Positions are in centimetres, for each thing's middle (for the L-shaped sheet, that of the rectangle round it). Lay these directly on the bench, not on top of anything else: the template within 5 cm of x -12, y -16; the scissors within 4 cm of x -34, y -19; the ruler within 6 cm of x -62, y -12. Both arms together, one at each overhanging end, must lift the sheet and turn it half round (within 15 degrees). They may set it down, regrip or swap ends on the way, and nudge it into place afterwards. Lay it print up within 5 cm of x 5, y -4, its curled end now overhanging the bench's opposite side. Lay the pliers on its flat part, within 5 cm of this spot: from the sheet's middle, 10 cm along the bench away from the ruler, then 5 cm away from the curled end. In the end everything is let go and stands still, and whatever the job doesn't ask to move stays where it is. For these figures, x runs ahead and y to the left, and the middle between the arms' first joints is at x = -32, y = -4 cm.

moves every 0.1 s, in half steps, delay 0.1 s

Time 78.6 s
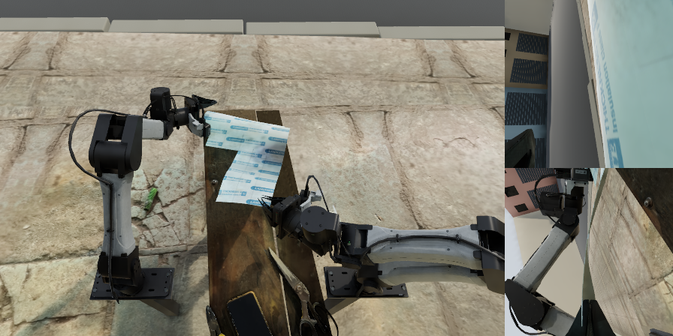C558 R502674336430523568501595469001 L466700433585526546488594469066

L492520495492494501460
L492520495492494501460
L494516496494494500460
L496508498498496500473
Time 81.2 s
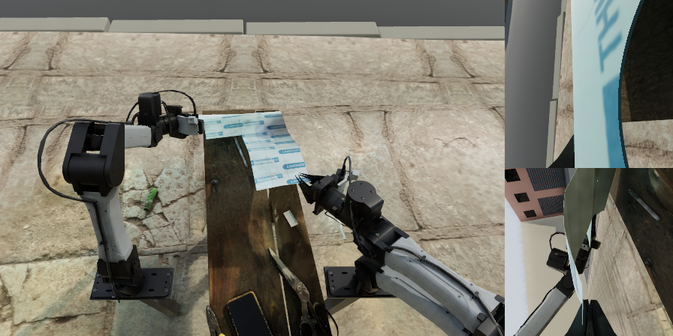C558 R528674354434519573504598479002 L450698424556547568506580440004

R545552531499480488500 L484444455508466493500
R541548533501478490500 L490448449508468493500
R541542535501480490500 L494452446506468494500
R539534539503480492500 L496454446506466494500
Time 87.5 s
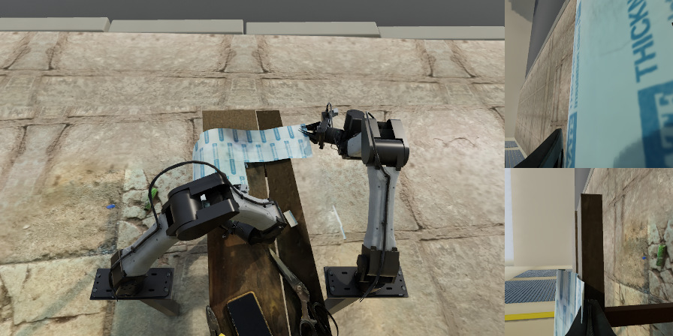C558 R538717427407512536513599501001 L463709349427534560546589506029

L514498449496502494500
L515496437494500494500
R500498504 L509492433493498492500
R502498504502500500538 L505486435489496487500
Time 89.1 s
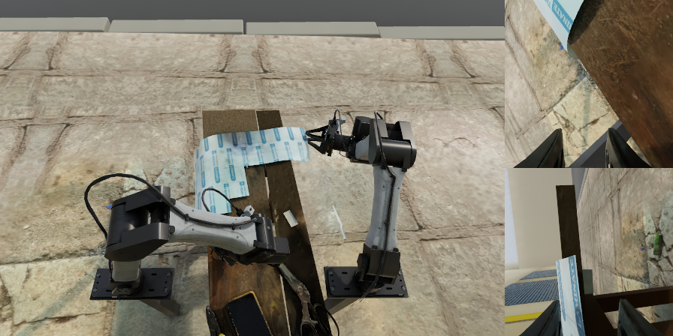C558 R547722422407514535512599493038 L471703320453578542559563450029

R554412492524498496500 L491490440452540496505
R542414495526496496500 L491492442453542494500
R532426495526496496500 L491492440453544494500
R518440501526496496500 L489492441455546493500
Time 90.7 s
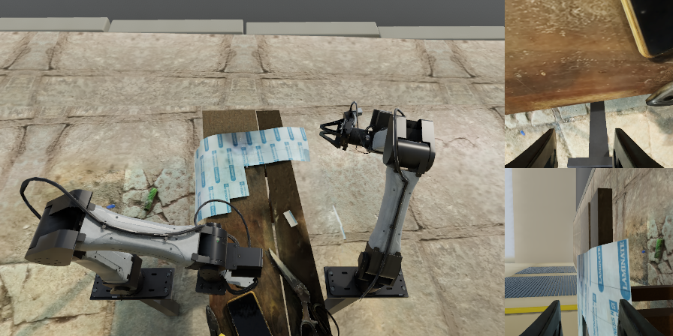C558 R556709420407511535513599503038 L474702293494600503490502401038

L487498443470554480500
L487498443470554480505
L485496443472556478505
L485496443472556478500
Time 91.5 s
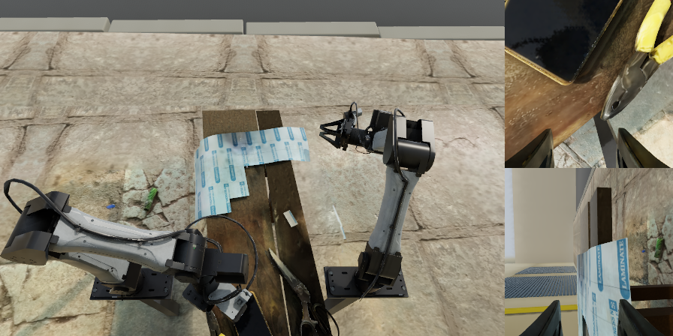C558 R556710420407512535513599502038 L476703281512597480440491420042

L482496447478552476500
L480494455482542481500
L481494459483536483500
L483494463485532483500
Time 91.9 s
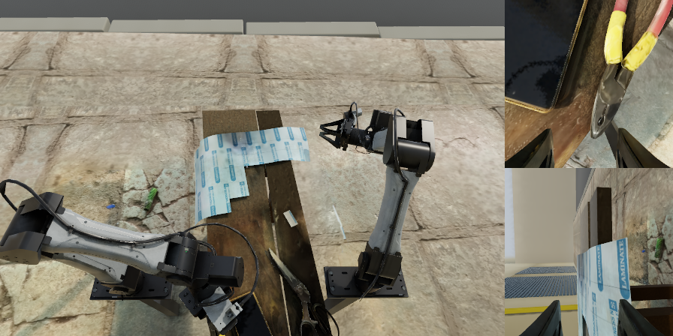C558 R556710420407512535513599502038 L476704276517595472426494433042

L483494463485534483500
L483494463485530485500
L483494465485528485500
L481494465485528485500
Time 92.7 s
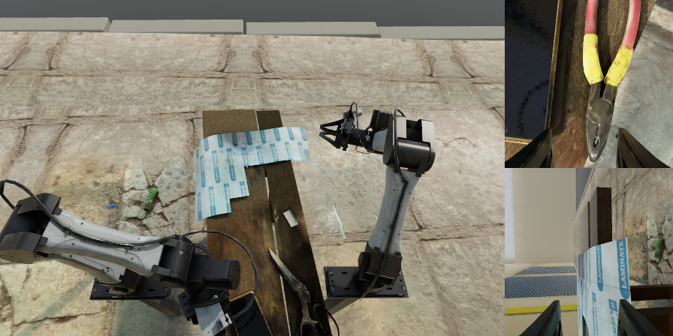C558 R556710420407512535513599502038 L476704272521591464414499449042

L485492483490508497500
L485492483490508497500
L487494485492506497500
L491496491496504498500
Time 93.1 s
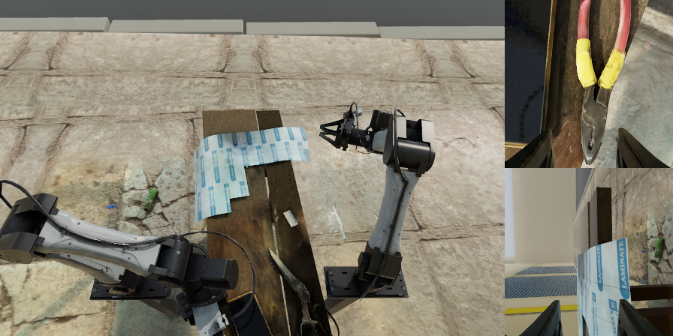C558 R556710420407512535513599502038 L475703270521590461413499451042

L494498494
L498500498
hold
hold
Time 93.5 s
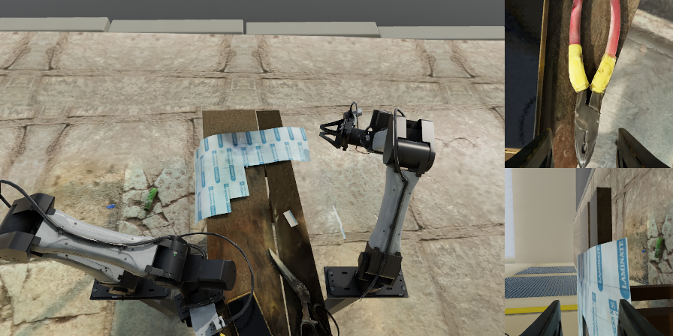C558 R556710420407512535513599502038 L474703269521589459412499452042

hold
L503514492500506500500
L508526479500512500500
L508540477500514502500
L501548482500512506500
L497538490502508506500
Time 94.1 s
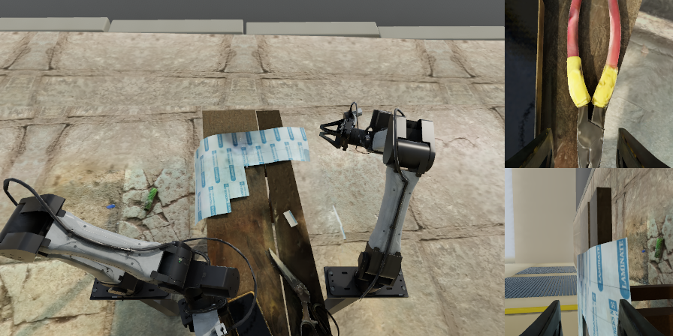C558 R556710420407512535513599502038 L476706266521588458410501457042

L496534494502504506500
L498530498
L496532502
L496524502
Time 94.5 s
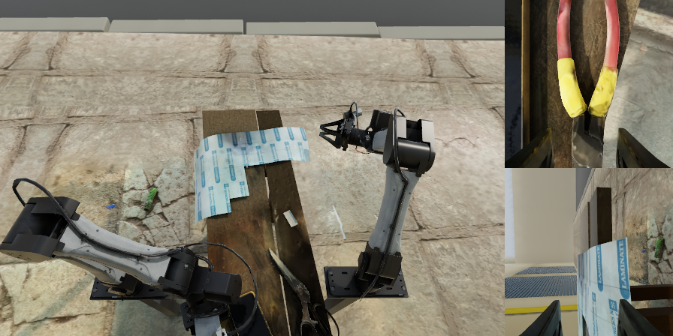C558 R556710420407512535513599502038 L475711265519588457409500459042

L498514502
L498510502
L500508502
L500508502
L500508502
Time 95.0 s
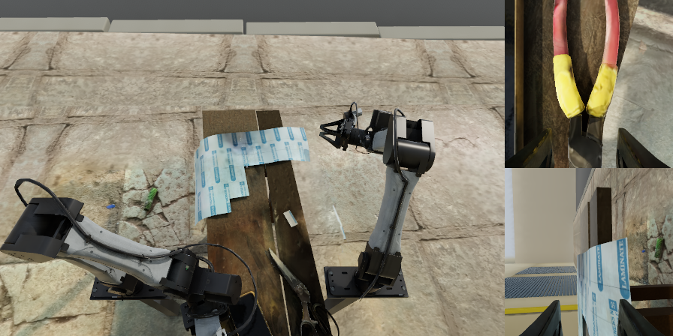C558 R556710420407512535513599502038 L475712265518589457409499459042

L500512502
L502516502
L498518502
L496518502
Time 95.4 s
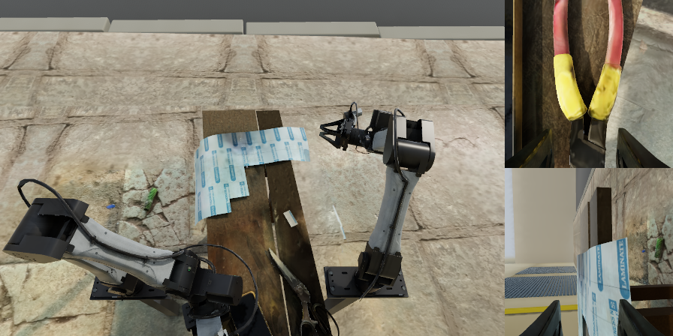C558 R556710420407512535513599502038 L475714265518589457409499459042

L496518502
L498514502
L496510502
L498504502
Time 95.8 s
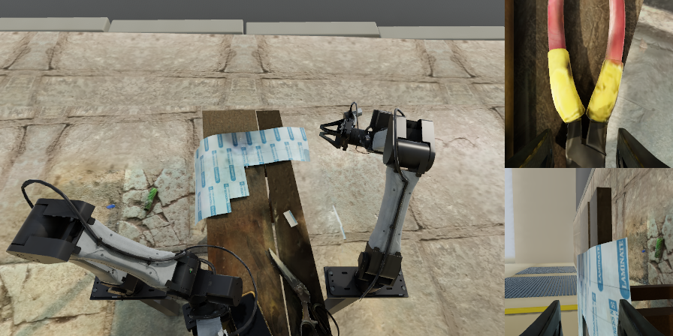C558 R556710420407512535513599502038 L475716265518589457409499459042

hold
L498502502500500500468
L498502502500500500468
L498502502500500500484
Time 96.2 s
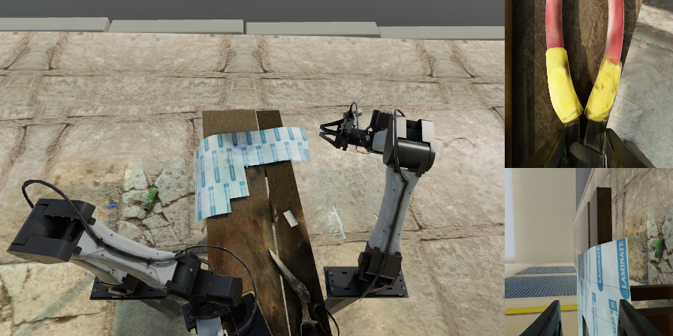C558 R556710420407512535513599502038 L475716265517589457409498459026

L500502502500500500486
L500502502500500500486
L500502502500500500486
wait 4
L498494500
L498486500
L500468500
L504448500
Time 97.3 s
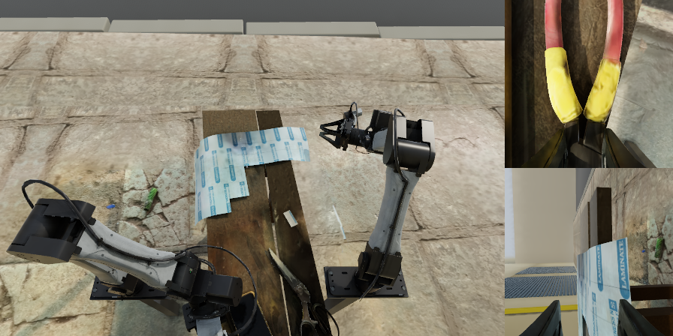C558 R556710420407512535513599502038 L474716265516589457408497460025

L516434505500496494490
L535424509499494488490
L555424530497486482490
L564428551496478480490
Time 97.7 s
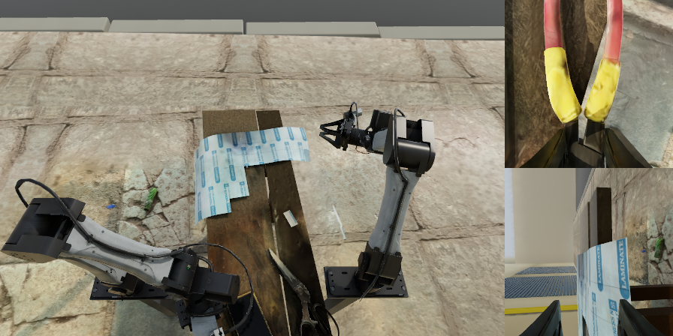C558 R556710420407512535513599502038 L471712268511591460410492457025

L561434567497474482490
L560436570497476482490
L560438574499476482490
L560438574499476482490
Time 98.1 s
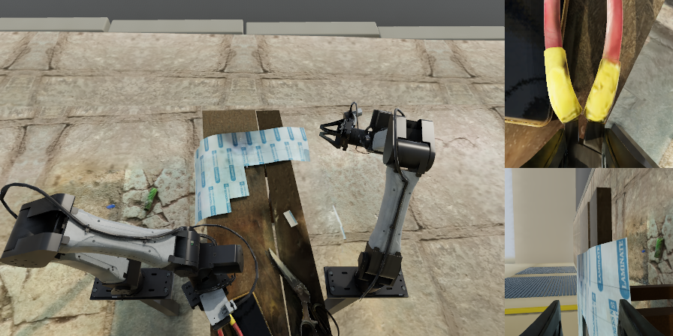C558 R556710420407512535513599502038 L476709280518591463418493444025

L556442576499476484490
L554448576499478486490
L550450578497478488490
L548452580497478488490
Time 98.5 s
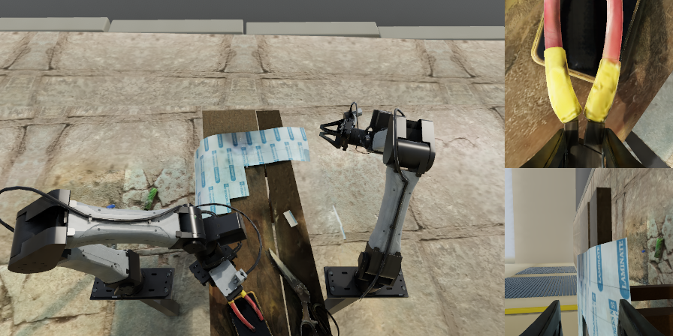C558 R556710420407512535513599502038 L481705295525591468429495430025

L549450582499476488490
L548452580499476486490
L547452583499476486490
L545454585499476488490
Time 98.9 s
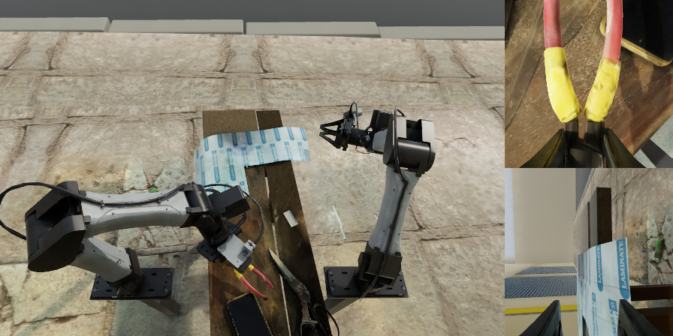C558 R556710420407512535513599502038 L485703307529592472439495421025

L543454587499476488490
L543456589501476488490
L541456589501476488490
L539458589501474490490
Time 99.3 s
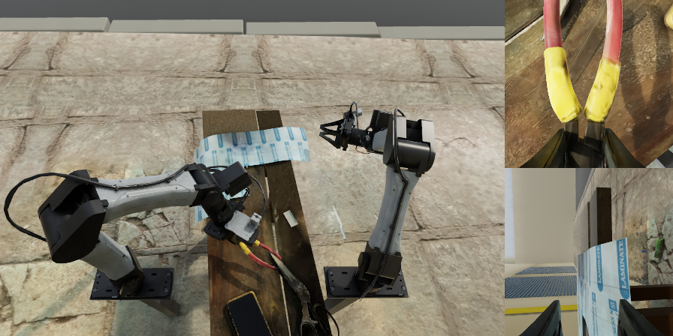C558 R556710420407512535513599502038 L489701321533591477451496413025

L535458594501472490490
L534460596501472490490
L532462598501470492490
L530462598503470492490
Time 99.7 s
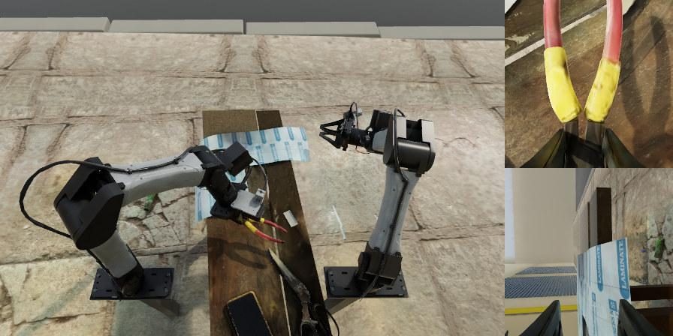C558 R556710420407512535513599502038 L491701335536591482463496407025

L528464598503470492490
L526464600503468492490
L526464602503468492490
L524466602503468492490
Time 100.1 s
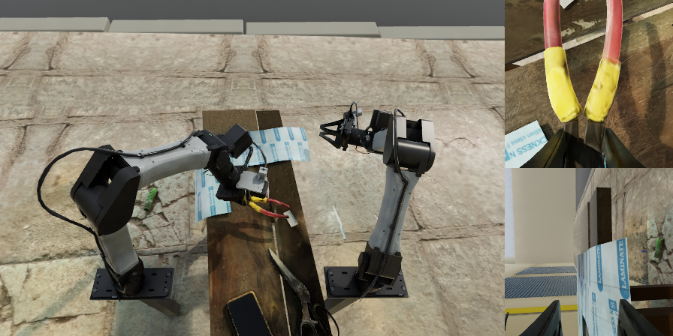C558 R556710420407512535513599502038 L494701351538592488479496402025

L522466603503468492490
L518466603504468494490
L516466603504468494490
L514466605506466494490
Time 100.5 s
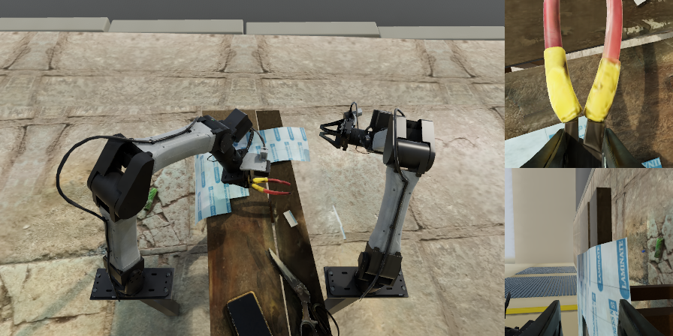C558 R556710420407512535513599502038 L495702364539592493491496400025

L512468605506466494490
L512468605506466494490
L510470606504466494490
L508470606504466494490
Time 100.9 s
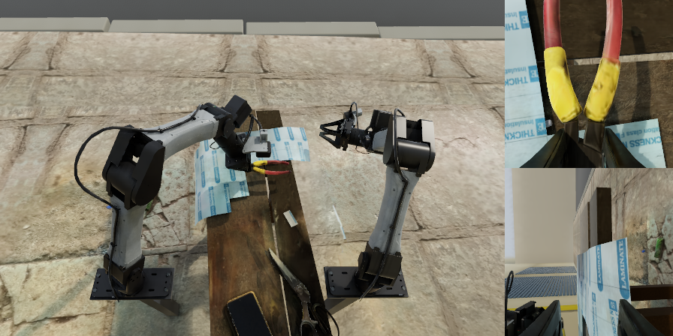C558 R556710420407512535513599502038 L495703379539592500507497400025

L504470606506466494490
L502470606508466493490
L502470604508466493490
L502472600506468494490
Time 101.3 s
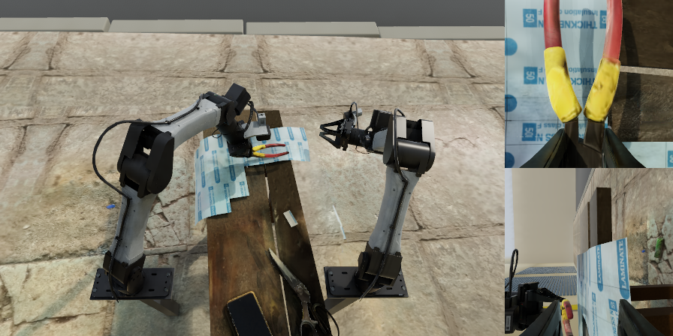C558 R556710420407512535513599502038 L495705393538592506522497402025

L504468572506476494490
L506480556506482494490
L510490545508486493490
L511486539507488491490
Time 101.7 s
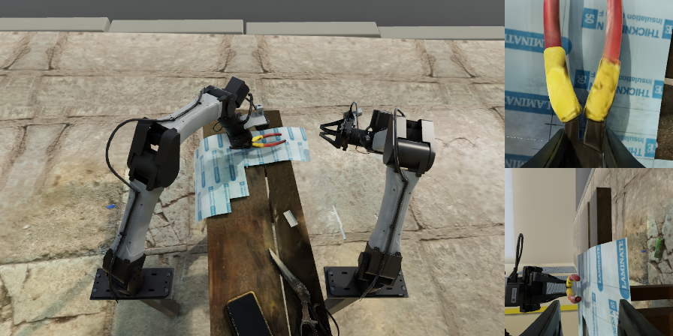C558 R556710420407512535513599502038 L495708403536593509532497405025

L511490535508490493490
L510488531508492493490
L510488531509494491490
L510488529507494491490
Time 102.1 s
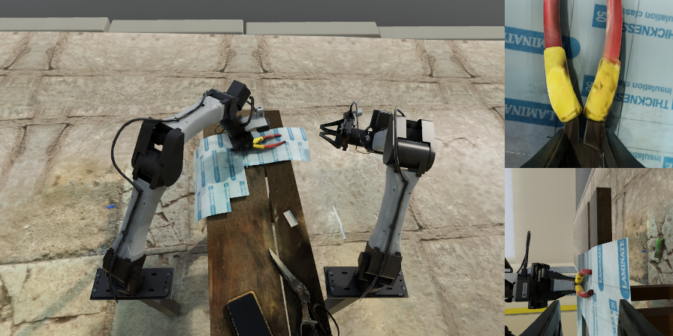C558 R556710420407512535513599502038 L495712405537592510533497406025

L506486522506494494490
L503490516504494496490
L503494516504494496490
L501500514502494496490
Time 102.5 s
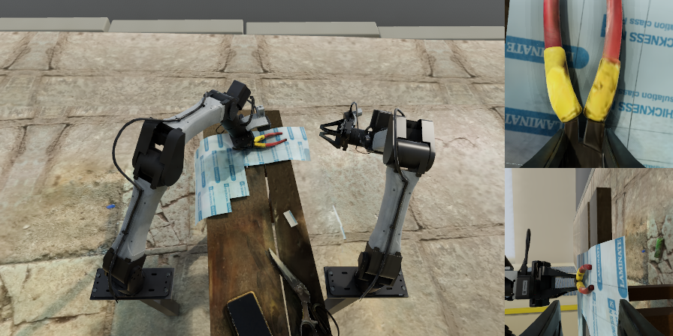C558 R556710420407512535513599502038 L496712406538592512533499406025

L501500512502494496490
L499502510500494498490
L499504508
L499502508
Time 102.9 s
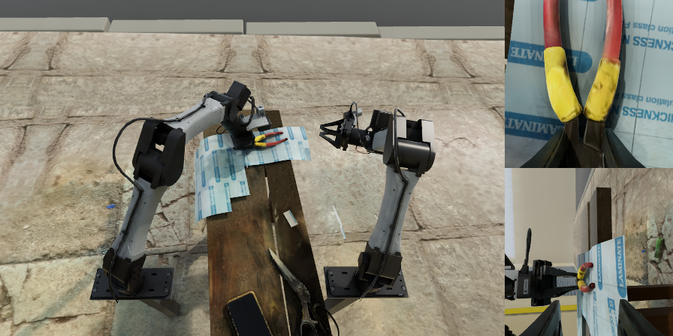C558 R556710420407512535513599502038 L497713407539591513533499406025

L499502508500494498490
L499502508
L496502506498494498490
L496500506498494500490
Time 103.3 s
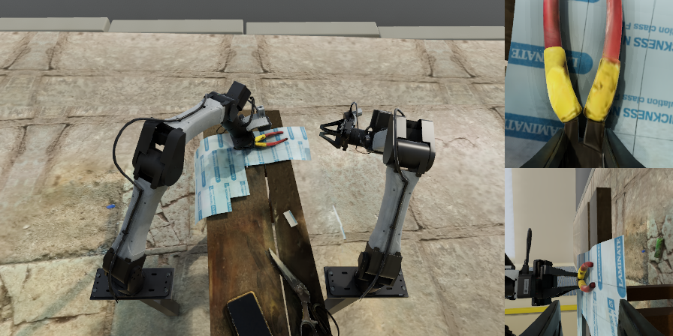C558 R556710420407512535513599502038 L497713407539591513533500406025

L496500506
L496500506498494500526
L496500506500496500526
L496498506500498500518
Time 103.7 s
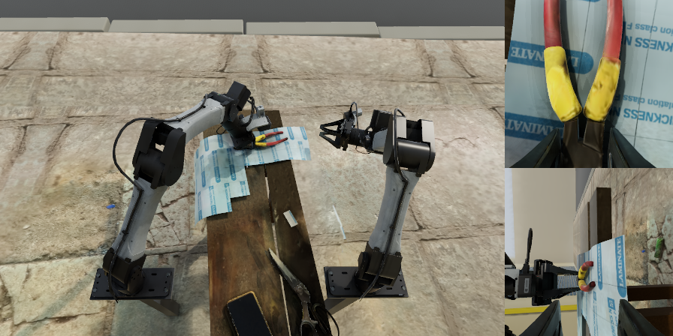C558 R556710420407512535513599502038 L496714407539591513535498406049

L498494506
L502492506
L502492504
L502494502
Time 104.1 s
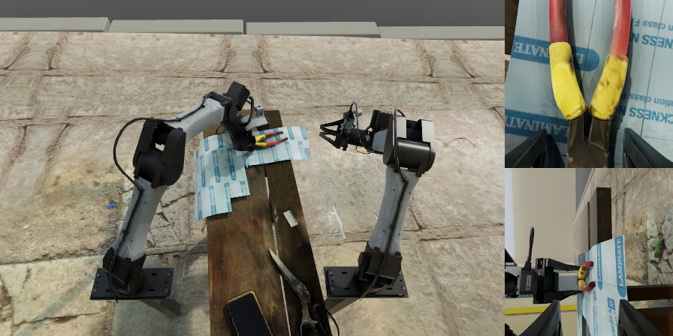C558 R556710420407512535513599502038 L496714408539591513536498407050

hold
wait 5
L500488500
L502480500
L502460500
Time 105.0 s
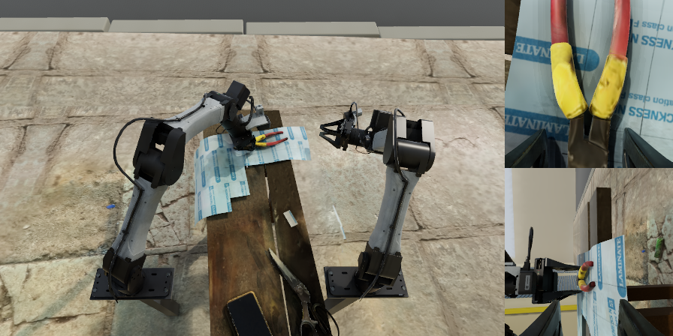C558 R556710420407512535513599502038 L496713408539591513536498407050

L500444502
L492428499
L484416497506500498500
L474402496508500495500
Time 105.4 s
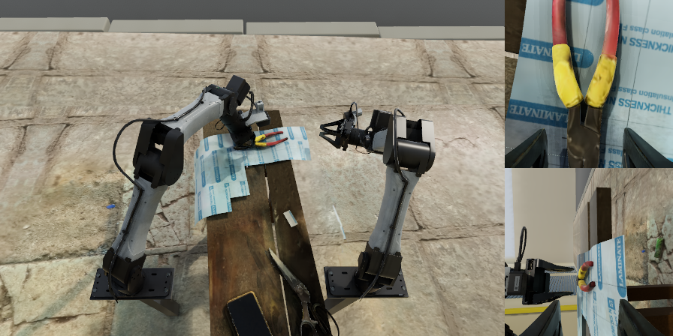C558 R556710420407512535513599502038 L495709406537592510536496407050

L470380498511500493500
L476374504515500491500
L484386505515502491500
L494418502513504493500
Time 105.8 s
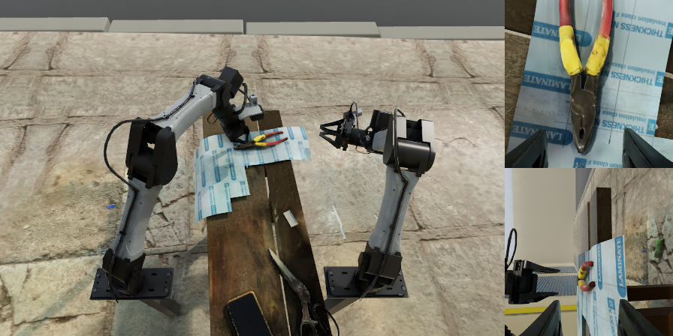C558 R556710420407512535513599502038 L490699405536593510537495407050

L498446500509504493500
L500458498508502493500
L500458498508502493500
L500458498508502493500
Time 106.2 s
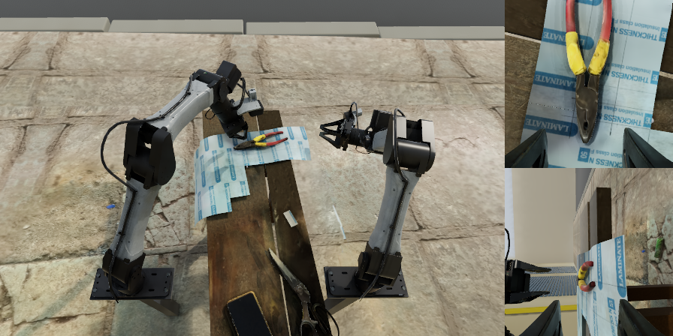C558 R556710420407512535513599502038 L490696406537592511537497407050

L500460498508502493500
L500464498506502496500
L500478496
L500496496
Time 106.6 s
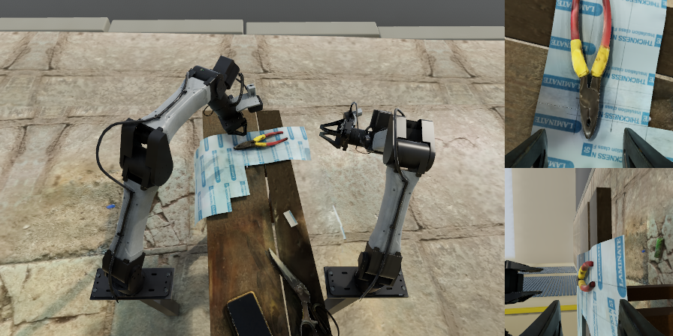C558 R556710420407512535513599502038 L490690406539591514536499407050

L500506498
L500506498
L500506498
L500506500
